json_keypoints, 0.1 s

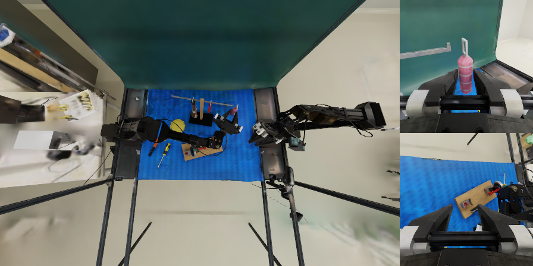R -96 -254 269, -48 54 -69, 19 84 51, 44. L 76 -173 234, 88 -47 -1, -47 -88 -3, 23. Camera -158 7 802, 20 0 -98, 1 -100 0
{"right": {"points": [-38.3, -318.0, 352.1, -102.6, -280.6, 252.6, -90.2, -226.7, 285.7]}, "left": {"points": [-29.9, -116.5, 235.0, 65.6, -192.2, 233.6, 85.8, -154.7, 235.1]}}

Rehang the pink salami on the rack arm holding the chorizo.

{"right": {"points": [-38.2, -317.9, 352.4, -102.5, -280.8, 252.7, -90.0, -226.2, 286.3]}, "left": {"points": [-30.8, -115.6, 239.6, 67.5, -186.1, 238.7, 82.0, -159.3, 239.5]}}
